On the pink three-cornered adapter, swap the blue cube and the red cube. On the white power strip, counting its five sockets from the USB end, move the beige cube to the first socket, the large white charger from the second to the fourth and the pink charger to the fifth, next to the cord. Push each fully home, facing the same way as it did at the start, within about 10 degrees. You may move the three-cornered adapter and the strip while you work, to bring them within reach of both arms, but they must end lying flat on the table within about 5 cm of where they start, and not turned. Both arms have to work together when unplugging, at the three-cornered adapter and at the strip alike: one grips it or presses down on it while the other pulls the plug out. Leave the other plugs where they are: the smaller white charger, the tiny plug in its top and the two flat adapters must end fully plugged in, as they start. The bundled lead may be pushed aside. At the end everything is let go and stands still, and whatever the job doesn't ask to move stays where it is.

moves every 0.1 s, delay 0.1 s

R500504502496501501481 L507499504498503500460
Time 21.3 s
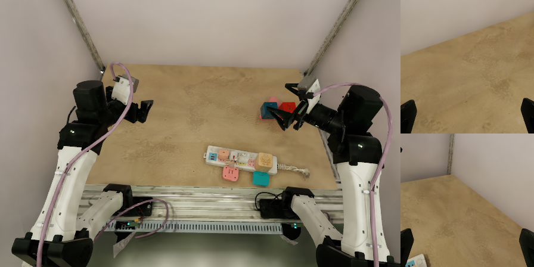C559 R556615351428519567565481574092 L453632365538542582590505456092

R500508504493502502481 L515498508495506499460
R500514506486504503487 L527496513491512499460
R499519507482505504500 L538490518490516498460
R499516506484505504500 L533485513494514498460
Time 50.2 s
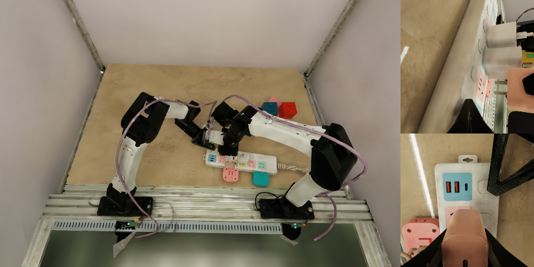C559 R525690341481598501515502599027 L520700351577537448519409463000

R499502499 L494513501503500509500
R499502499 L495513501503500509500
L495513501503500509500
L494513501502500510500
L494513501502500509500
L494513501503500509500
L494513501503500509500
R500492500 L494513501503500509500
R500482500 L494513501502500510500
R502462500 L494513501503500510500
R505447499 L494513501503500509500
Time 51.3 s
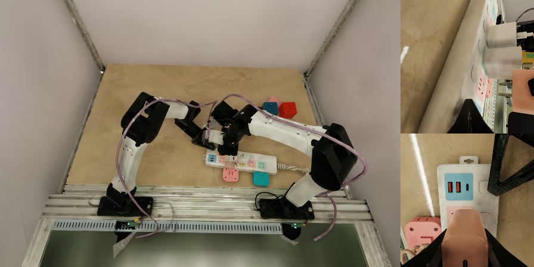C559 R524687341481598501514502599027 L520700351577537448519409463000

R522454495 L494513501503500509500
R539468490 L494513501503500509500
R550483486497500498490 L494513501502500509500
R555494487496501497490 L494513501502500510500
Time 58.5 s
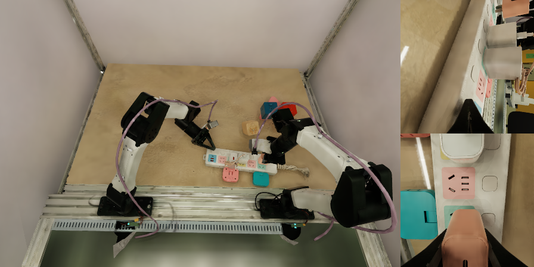C559 R567693335480598500514503599027 L520700351577537448519409463000

L495513501503501509500
L495513501503500509500
L495513502503501509500
L495513501503501509500
L495513501503501509500
L495513501503501509500
R500501500 L495513501503501509500
R500502500 L495513501503501509500
R500504500 L495513502503501509500
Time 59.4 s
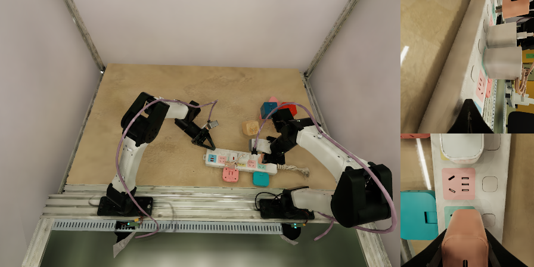C559 R567693335480598500514503599027 L520700351577537448519409463000

R500504500 L495513501503501509500
R500504500 L495513502503501509500
R500504501 L495513501503501509500
R500505501 L495513501503501509500
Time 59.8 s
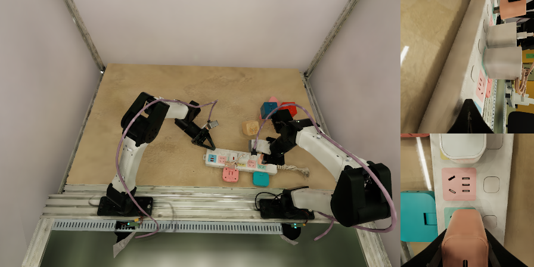C559 R567695335480598500514503599027 L520700351577537448519409463000

R500507500 L495513501503501509500
R500508500501500499490 L495513501503501509500
R499509500 L495513501503500509500
R499508500503500498490 L495513501503501509500
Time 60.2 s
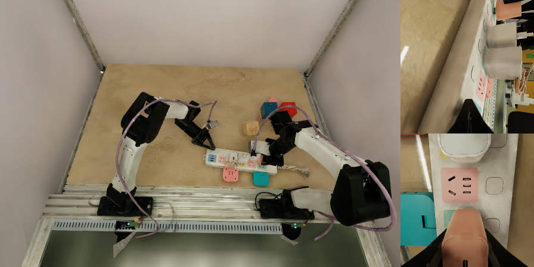C559 R567697335480598500514503599027 L520700351577537448519409463000

R500508500 L495513501503501509500
R500509500 L494513501503501509500
R500505500 L495513501503501509500
R500505500 L495513501503501509500
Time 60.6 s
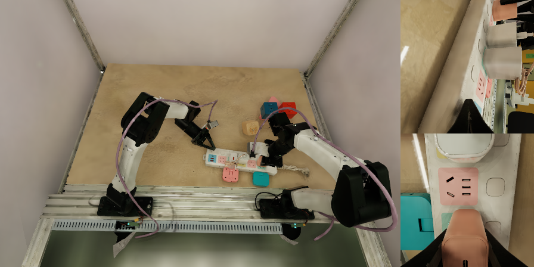C559 R567698335481598501514502599027 L520700351577537448519409463000

R500505500 L495513501503501509500
R500505500 L495513501503500509500
R500505500 L495513501503501509500
R500505500 L495513502503501509500
R500505500 L494513501503501509500
R500505500 L495513501503501509500
R500505500 L495513501503501509500
R500505500 L495513501503501509500
R500505500 L495513502503501509500
R500505500 L495513501503501509500
R500505500 L495513501503501509500
R500503500501500500514 L495513502503501509500
R500501500500500500507 L495513501503501509500
R500501500500500500506 L495513501503501509500
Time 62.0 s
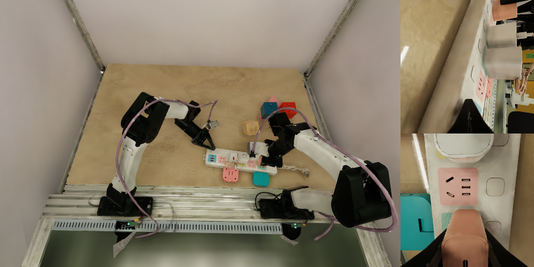C559 R567698335481598501515502599027 L520700351577537448519409463000

L495513501503501509500
R500487501 L495513502503501509500
R500475501 L495513502503501509500
R500456501 L495513502503501509500
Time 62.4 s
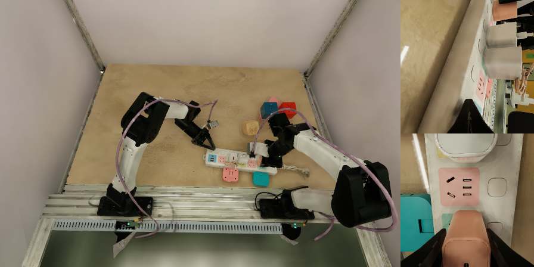C559 R567699334481598501514502599034 L520700351577537448519409463000

R499439502 L495513501503501509500
R487444500 L495513501503501509500
R474456499 L495513501503500509500
R469472496 L495513502503501509500
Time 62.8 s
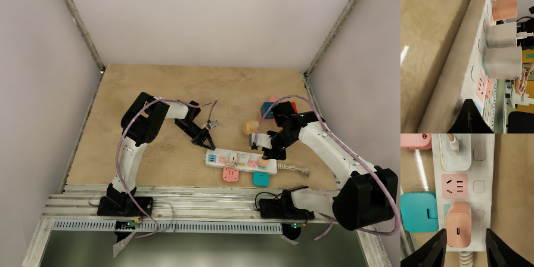C559 R564684337480598504513499599034 L520700351577537448519409463000

R466485497496502499500 L495513501503501509500
R465491502497504498500 L495513501503501509500
R460493506499505499500 L495513501503501509500
R470493508501505499500 L495513502503500509500
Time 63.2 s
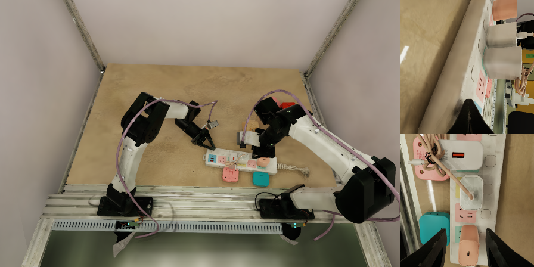C559 R552680335480598498509504599034 L520700351577537448519409463000

R469491513504506500500 L495513501503501509500
R466491516505506500500 L495513501503501509500
R457491517505504500500 L495513501503501509500
R465492516505504500500 L495513501503501509500
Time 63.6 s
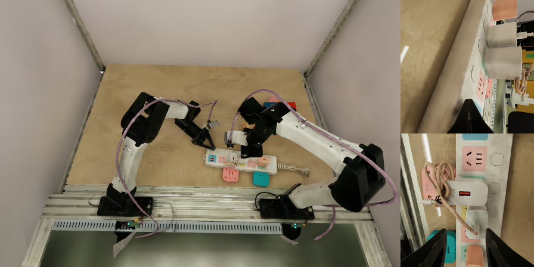C559 R541680335481598496511506599034 L520700351577537448519409463000

R467499517505504501500 L495513501503501509500
R468505516505504501500 L495513501503501509500
R467508516505503501500 L495513502503501509500
R475514515506503501500 L495513501503501509500
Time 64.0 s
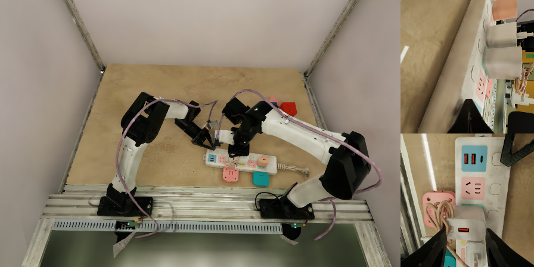C559 R531683337482598495511507599034 L520700351577537448519409463000

R485515515506503502500 L495513501503501509500
R493515515507503502500 L495513501503501509500
R498517511505502501500 L495513502503501509500
R500517509504502499500 L495513501503501509500
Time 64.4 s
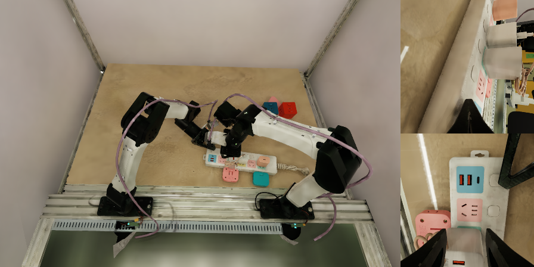C559 R526688338480598497513505599034 L520700351577537448519409463000

R500513509504501500500 L495513502503501509500
R500511509504501500500 L495513501503501509500
R501510508504501500500 L495513501503501509500
R501510508504501499500 L495513502503501509500
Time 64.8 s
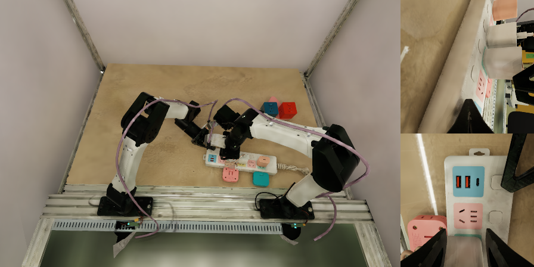C559 R526692339480598498513505599034 L520700351577537448519409463000

R501510508504501499500 L495513501503501509500
R501509508504501499500 L495513501503501509500
R501506507503501499500 L495513501503501509500
R502503507503501499500 L495513501503501509500
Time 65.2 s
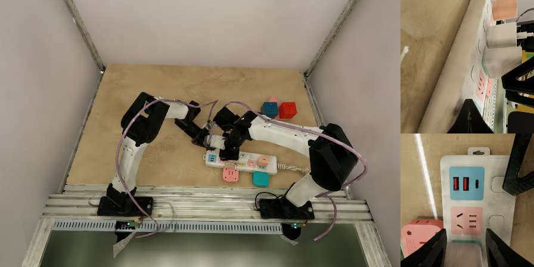C559 R526695339480598498513505599034 L520700351577537448519409463000

R502501507503501499500 L495513502503501509500
R502501506503501499500 L495513501503501509500
R502501506503501499500 L495513501503501509500
R502501506503501499500 L495513502503500509500
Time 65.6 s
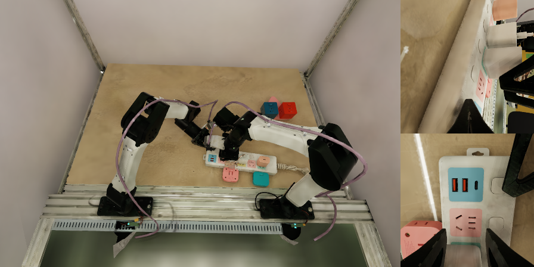C559 R526695339480598498513504599034 L520700351577537448519409463000

R503501505503501499500 L495513501503501509500
R503501504 L495513501503501509500
R502500503 L495513501503500509500
R501499502 L495513501503501509500
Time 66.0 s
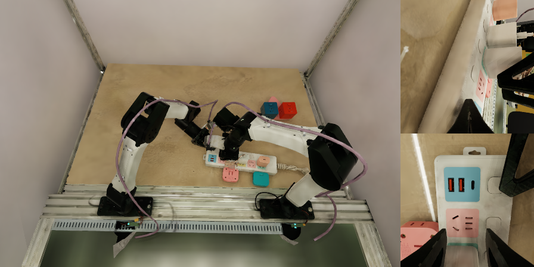C559 R526696340480598500513503599034 L520700351577537448519409463000

R500498501 L495513501503501509500
L494513501503501509500
L495513501503501509500
L495513501503501509500
L495513502503501509500
L495513502503501509500
R500499496500499500540 L495513501503501509500
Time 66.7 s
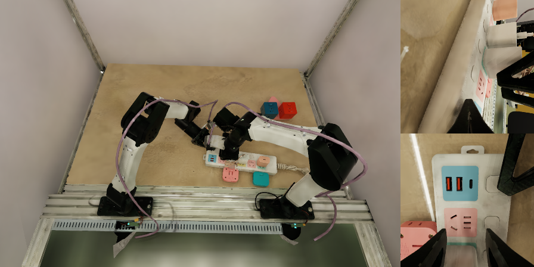C559 R526696340481598501514502599034 L520700351577537448519409463000

R500500492500499500540 L495513501503501509500
R501501488500499500529 L495513501503501509500
R501500486 L495513502503501509500
R500498487 L495513502503501509500
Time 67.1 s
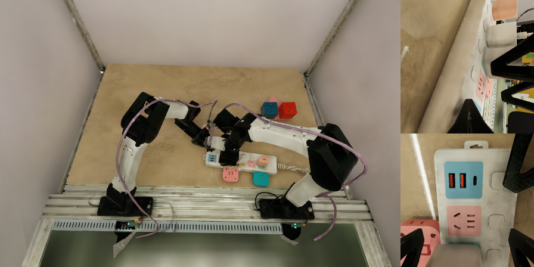C559 R527697338482598500514503599074 L520700351577537448519409463000

R500496490 L495513502503501509500
R501496494501499501500 L495513501503501509500
R501497496 L495513501503501509500
R504498497501497501500 L495513501503501509500
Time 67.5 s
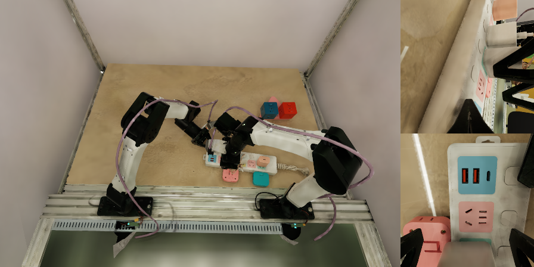C559 R528697336481598500514503599075 L520700351577537448519409463000

R507498497500496501500 L495513501503501509500
R512498497500495501500 L495513501503501509500
R513497499501494501500 L495513502503501509500
R514497499501494501500 L495513501503501509500
